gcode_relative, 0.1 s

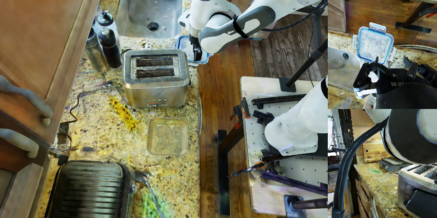R 404 -338 84, -1 -17 -99, -18 97 -16, 88. Camera 494 360 850, 3 -45 -89, -100 -8 0

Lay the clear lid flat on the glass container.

G91 G1 X-0.9 Y-0.1 Z0.1 A-4.1 B-0.9 C0.6 S88.5
